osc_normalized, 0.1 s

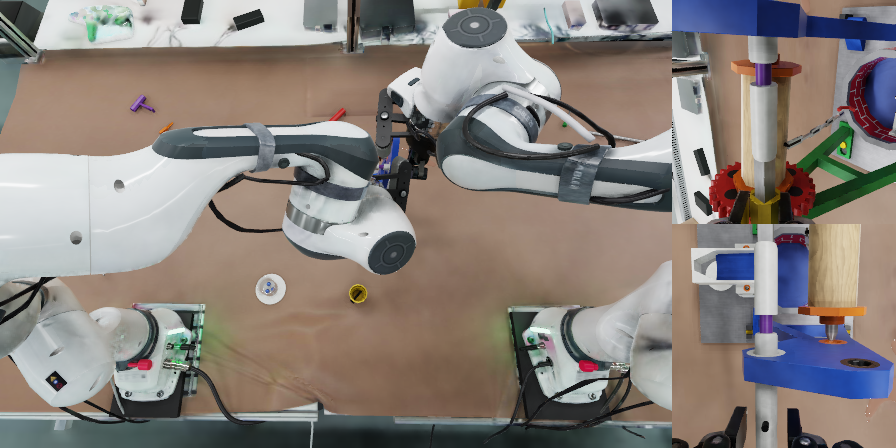R 342 -122 288, 2 3 -100, 100 -10 2, 27. L 351 31 283, 74 17 -65, -67 5 -74, 18. Camera -10 28 930, 33 2 -94, 0 -100 -3

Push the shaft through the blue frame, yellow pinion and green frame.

[0.002, -0.002, 0.000, 0.000, 0.000, 0.000, 0.37, 0.000, 0.000, 0.000, 0.000, 0.000, 0.000, 1.00]
